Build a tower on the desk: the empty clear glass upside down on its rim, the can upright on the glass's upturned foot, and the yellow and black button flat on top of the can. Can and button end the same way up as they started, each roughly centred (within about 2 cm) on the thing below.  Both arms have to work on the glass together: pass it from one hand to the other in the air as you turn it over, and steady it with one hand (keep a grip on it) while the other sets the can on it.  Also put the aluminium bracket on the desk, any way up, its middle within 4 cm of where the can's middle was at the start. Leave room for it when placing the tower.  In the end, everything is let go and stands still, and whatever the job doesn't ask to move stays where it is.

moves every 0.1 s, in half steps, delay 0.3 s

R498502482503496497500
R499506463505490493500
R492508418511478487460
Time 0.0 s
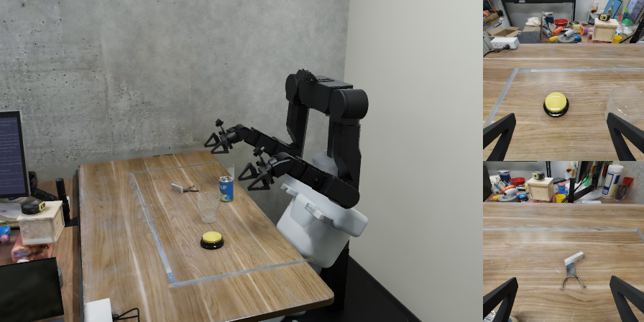C520 R462664745414537466463500593099e560688795 L502663637413538467465501594099e609688664

R487510384518470481460
R483508362520464480460
R483512355519462477474
R488518348520460475489
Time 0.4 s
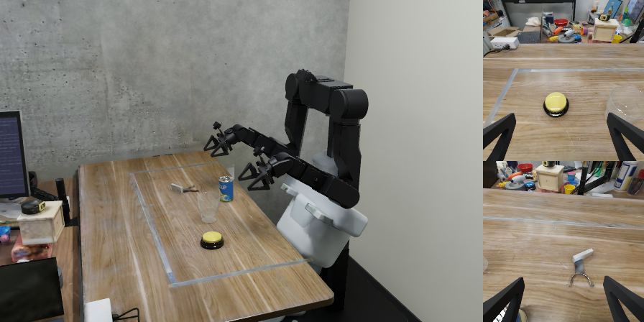C520 R462667735421547461454496589075e554687792 L502663637413538467465501594099e609688664

R486520352522462476500
R488522353522462474500
R487522355522462474500
R488526359522464474500e399420422
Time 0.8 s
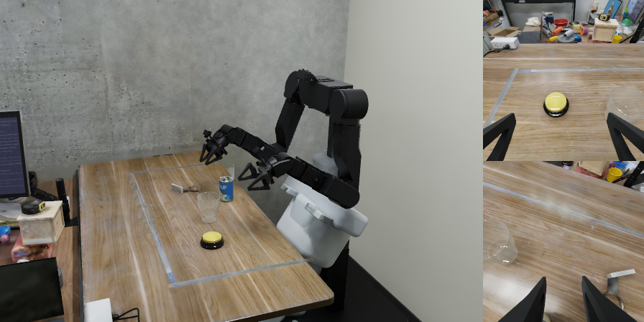C520 R459669709441565451431493572038e533681780 L502663637413538467465501594099e609688664

R489534368524468475500e404408426
R490552411523478485500
R497562439515486488500
R507560475510492491500
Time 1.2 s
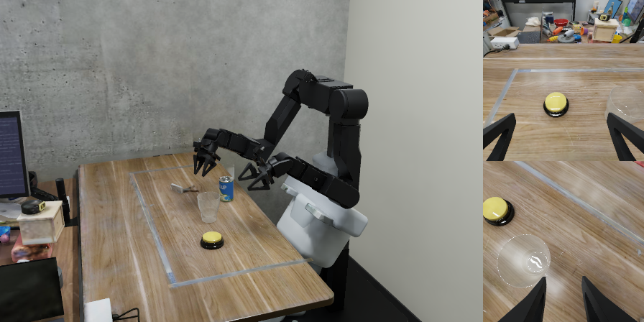C520 R457672681467579448414498551038e516669765 L502663637413538467465501594099e609688664

R507546492507498494500e486488503
R502510494e486488508
R497500501505498504500
R492494505
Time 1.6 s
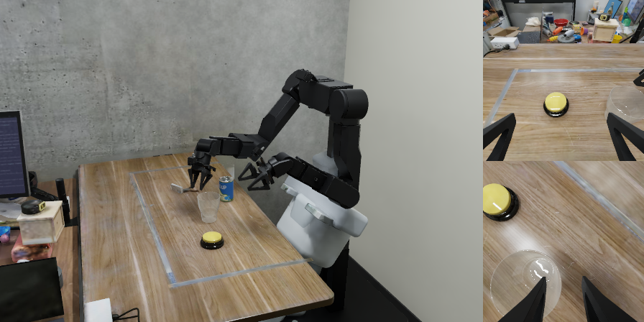C520 R456682670478585452410501543038e508661758 L502663637413538467465501594099e609688664

R493494502
R494494500
R495496502
R496496500
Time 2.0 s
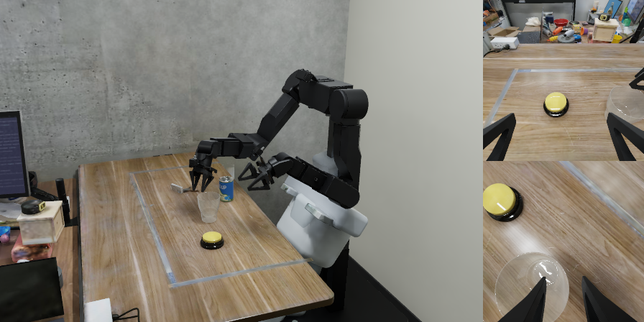C520 R457683669479585452409501542038e507660758 L502663637413538467465501594099e609688664

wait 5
R499512502
R499524502
R501548503
R503568503505500498500
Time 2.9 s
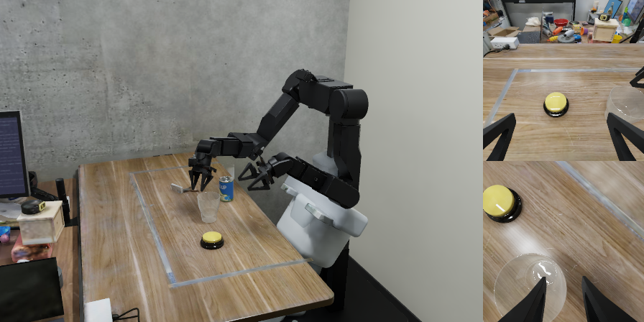C520 R456683669478585452409500542038e507660758 L502663637413538467465501594099e609688664

R509566505506500496500e499500508
R513556505504498495500e498502510
R511534504
R510520502
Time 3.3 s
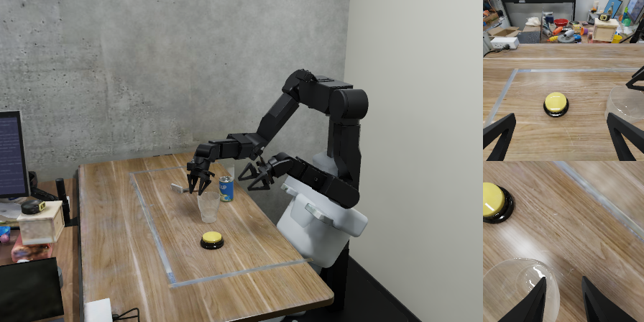C520 R454689669476584452410499543038e506660759 L502663637413538467465501594099e609688664

R511514498
R511512498
R511514498501498498462 L490500498513504500500
R511514498501498498462 L481500499523506500500
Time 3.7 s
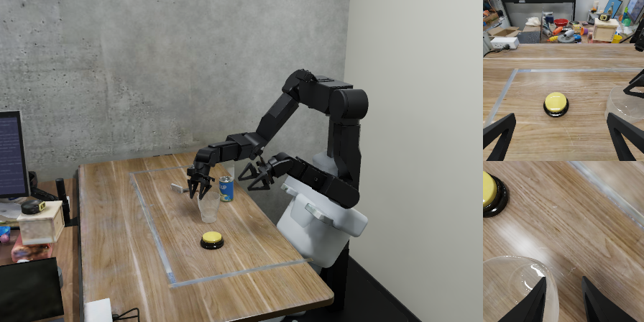C520 R454693670477585453410499543038e506659760 L502663637413538467465501594099e609688664

R511506498501500498478e495496507 L468498488538506501493
R510498502501500498494e493494508 L451492488554510503493
R506470502496496505494 L447492483559510502500
R500446500489500507494 L445496486561512501500
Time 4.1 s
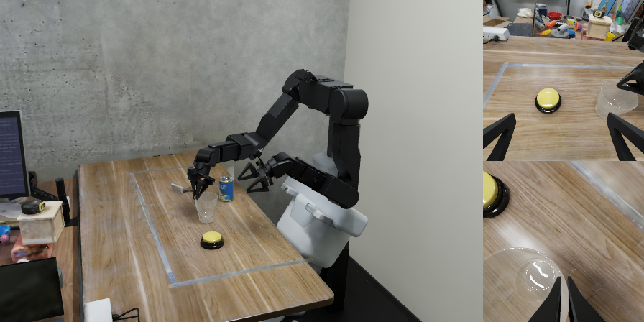C520 R455693669477585453410500543007e506659760 L501664639412542477470489595098e606688664

R494428493468502518494 L445502486562512499500
R495420485449502528494 L443502486562510499500
R498428493443504532494 L443504487562512499500
R494436498441506534494 L443502492563512502500e444480477
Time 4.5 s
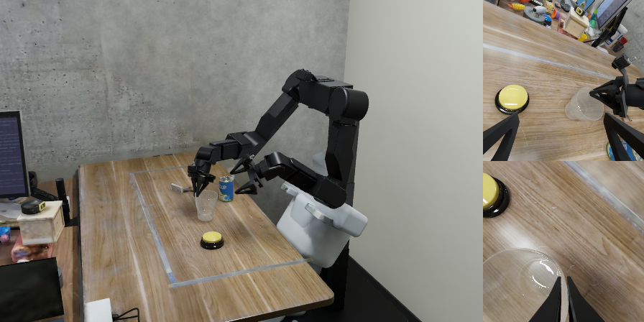C520 R454689670474582450410498544006e505660763 L491663638411545506480449584092e594686661

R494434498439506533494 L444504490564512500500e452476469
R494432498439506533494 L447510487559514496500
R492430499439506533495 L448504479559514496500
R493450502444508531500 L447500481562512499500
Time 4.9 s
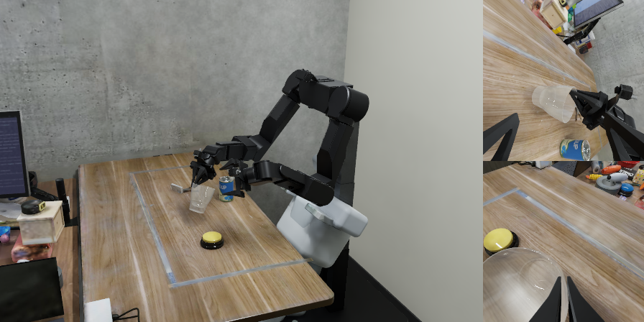C520 R452677668456549424412496548006e511667770 L481661639412533535489416553092e581683659

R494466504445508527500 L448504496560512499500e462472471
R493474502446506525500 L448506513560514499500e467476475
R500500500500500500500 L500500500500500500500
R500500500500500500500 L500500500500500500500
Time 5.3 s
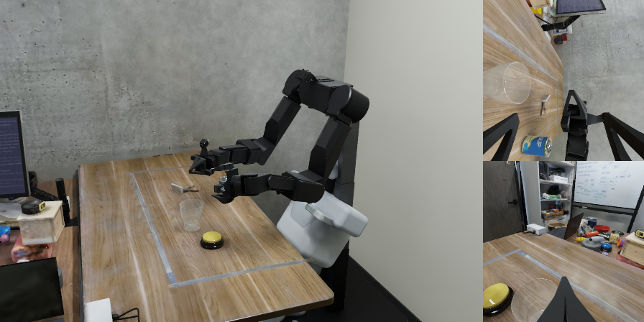C520 R449661669446497416416495554000e517672773 L472660636417512554494401513092e572678655

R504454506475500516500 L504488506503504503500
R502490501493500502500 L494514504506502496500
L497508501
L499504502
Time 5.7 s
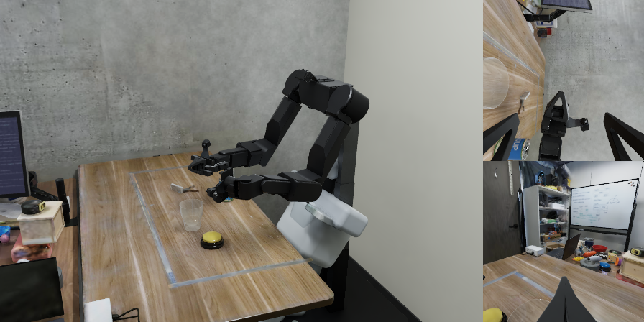C520 R449657669446480418417496555000e518673772 L468658638419504559496400500092e569677653

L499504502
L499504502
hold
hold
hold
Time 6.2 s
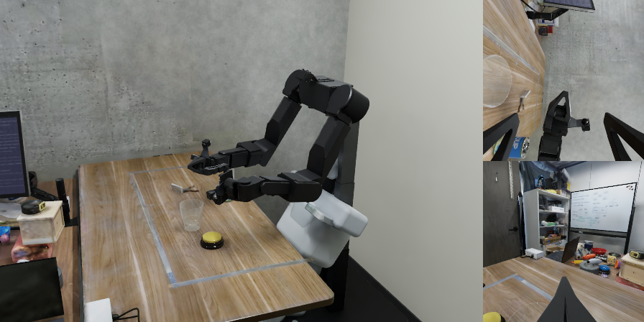C520 R448657669446479418417497555000e518673772 L468660638419504559494400499092e569677653

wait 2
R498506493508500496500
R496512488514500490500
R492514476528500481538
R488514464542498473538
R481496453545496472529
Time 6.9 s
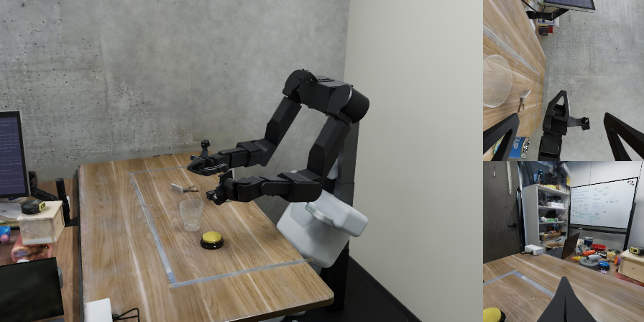C520 R448660669445484418417497556000e518672772 L468660638419504559494400499092e569677653

R477488447546498472509
R477504447550498469500
R478524449553498466500
R474532456550498469500
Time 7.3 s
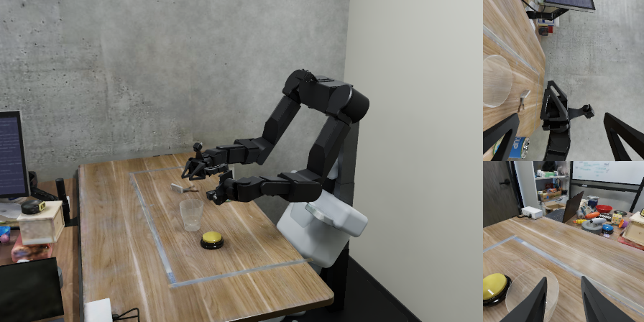C520 R445667664446525419416498555036e513668766 L468660638419504559494400499092e569677653

R475536459545498470500e445396424
R481550476533500480500e462420446
R482558491522502491500
R492550504511502493500
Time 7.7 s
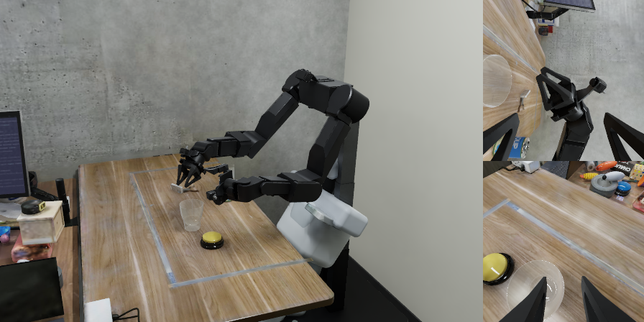C520 R442673655459563434415501553037e504655753 L468660638420504559494400498092e569677653

R496534505508502496500
R496502499
R498496495
R497496497
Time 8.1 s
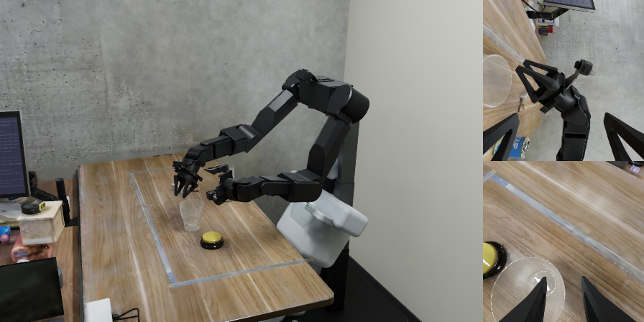C520 R440682653465574443415501553037e500646746 L468660638420504559494400498092e569677653

R497494497
R497494497
R497492497
R495492496
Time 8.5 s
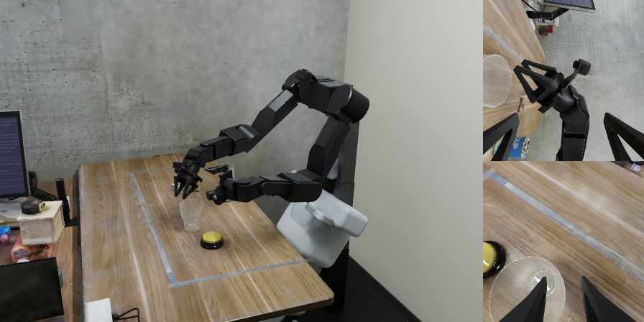C520 R441683653465575443415500553037e500646746 L468660638420504559494400498092e569677653

R494492498
R496494499
hold
hold
hold
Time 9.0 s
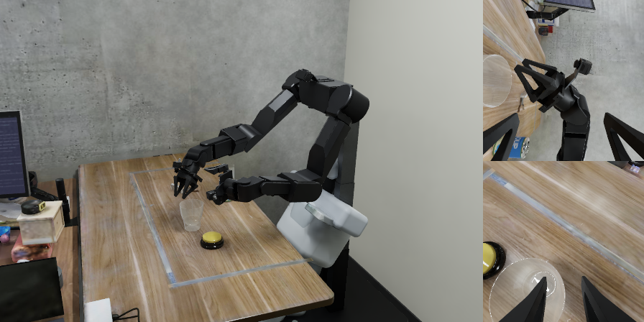C520 R440683653464574444415500553037e500645746 L468660638420504559494400498092e569677653

R498510499
R499522497
R501546498500500500500
R503562499 Le517496472
R505558504 Le521494467
R504546508 L507512492491502495500
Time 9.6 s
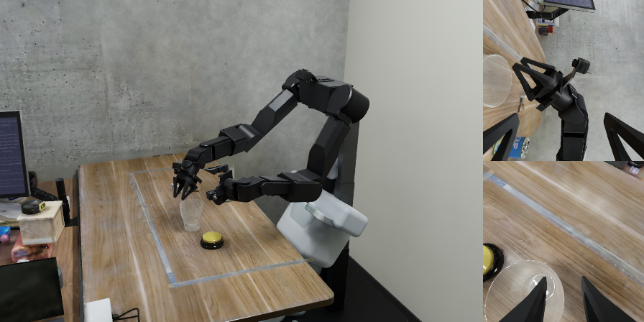C520 R440684652463573442415500553037e500645745 L468660638420504559494400498092e570676653

R503524503 L509506482
R503514503 L503502492
R502506501e493490502 Le518496475
R502506501e493490502 Le519496471
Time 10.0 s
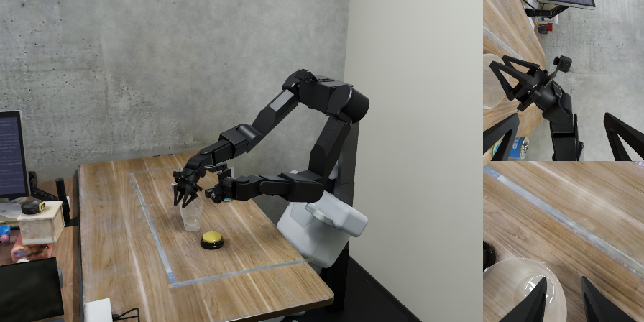C520 R440693652464573442416500554037e500644743 L467659639420504560495400499092e571676650

R495504507503498503463 L503508499
R493502508502500501463 L498500506
R496496505498500499478 L497498508
R496490505500502500488 L498498506
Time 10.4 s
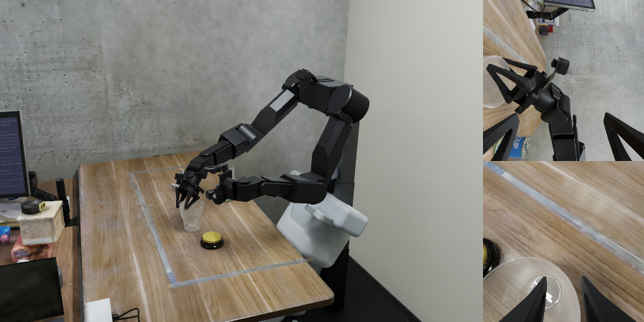C520 R442694650465574442415500552030e500643742 L468660638420504559494400499092e573675647

R500466511495502502489 L499500504e511496483
R503440514486500508489 Le511496481
R516418519465498521490 L506508496497500497500
R533414525451498529490e522578602 L504502495503498499500
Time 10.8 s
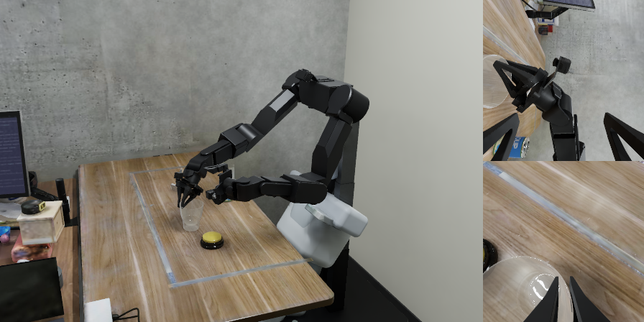C520 R441692651464574443415499553011e500644744 L467659639420503560495400498092e573675647

R548420537443496534490e538586610 L509510510515500493500
R552420545442494541490 L516520519526500488500
R556420544441496540490 L522528534535500485500
R553418547439498537490 L520530550543500482500
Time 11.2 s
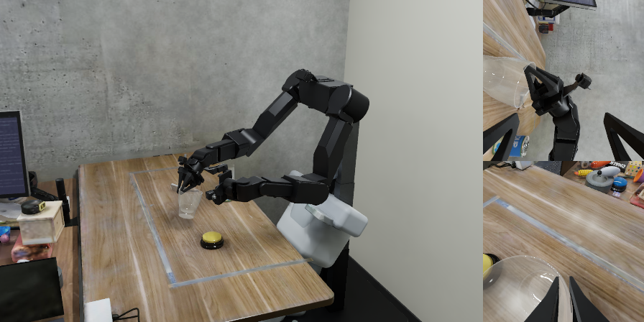C520 R440679658452553430417499556011e503655759 L468661639420505560492400497092e575675646

R547424547443500532490 L499516555540502483500e501516537
R543430546448500532490 L485502548535500487500e487508529
R530450534464500523490 L477492532522500493500
R522470521479498511490 L476484530515502501500
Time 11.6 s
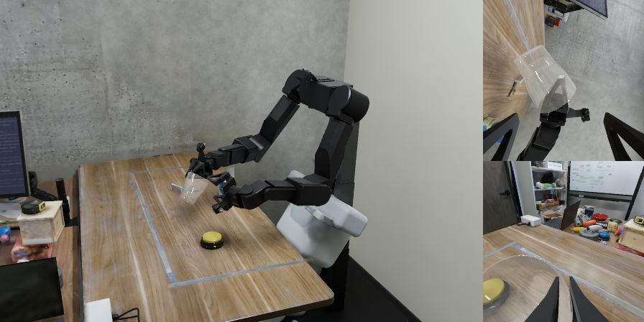C520 R448665668443506418418498557011e512668775 L472669644421502561476407472092e577679651

R519480507489496507490 L484486515508502501500
R515486501495498502490 L487484506
R513488499 L489478502
R513488499 L489478502
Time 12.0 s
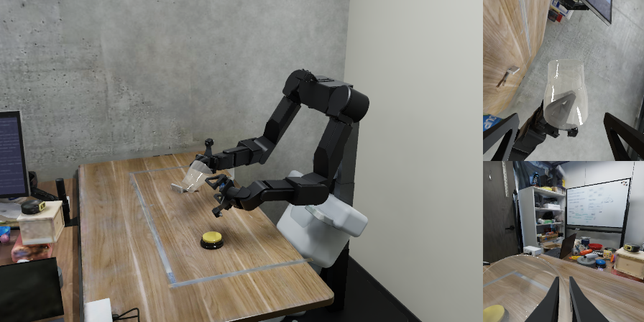C520 R451658674443480420419499558011e517672780 L471672650421500561469414460092e577680655

R513488499 L489478502
R513488499 L489478502
R511492498 L490484503
R507498498 L494492504
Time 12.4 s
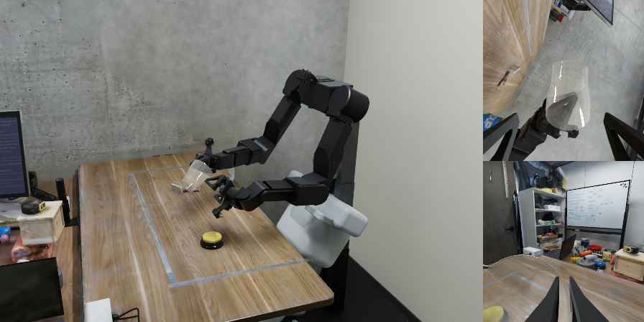C520 R451657675443480420419499558011e517672780 L471672650421500561469414459092e576680655

R504500500 L499498504
L499498504
hold
hold
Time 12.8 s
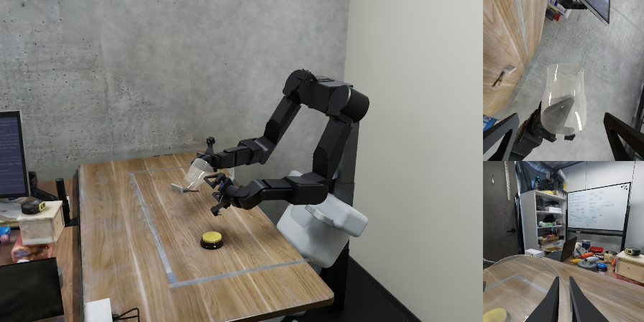C520 R452656675444478420418499558011e518672780 L469670650421498561470414459092e575679655

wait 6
L489498507
L478498513499502502500
L452498531500506506500
L434500542500508506500
L427506548501510503500
L430508547502510501500
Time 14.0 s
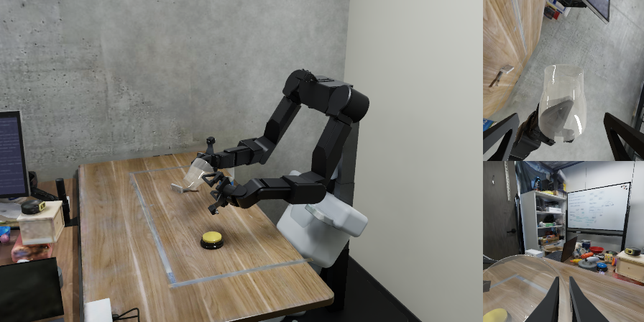C520 R452656675444478420418499558011e518672780 L466669652421496562472413459092e572678655

L452514533
L470516523
L490516511
L497512503
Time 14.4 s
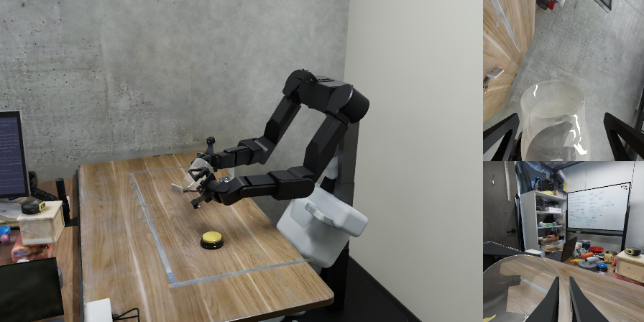C520 R452656675444478420418499558011e518672780 L452667661425492566474412460092e561673656

L498506499
L498506499
L498506499498500499460
L499506502498500499460
